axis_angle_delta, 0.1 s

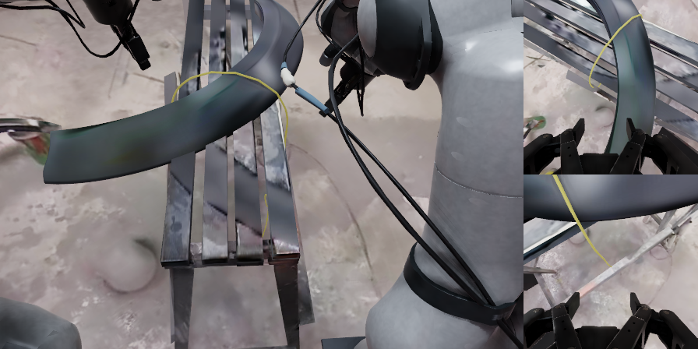R 635 -270 936, 21 32 -92, 82 -57 -1, 78. L 579 182 1133, 21 -14 -97, -85 -51 -11, 66. Camera -128 -18 1605, 62 -7 -78, -7 -100 3

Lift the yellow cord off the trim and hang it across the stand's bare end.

right position: 1.8 0.7 -3.3; rotation: 0.74 -0.37 0.57 6.0; gripper: 7.8
left position: 2.5 -1.6 -0.7; rotation: 0.02 0.35 -0.94 6.3; gripper: 5.9
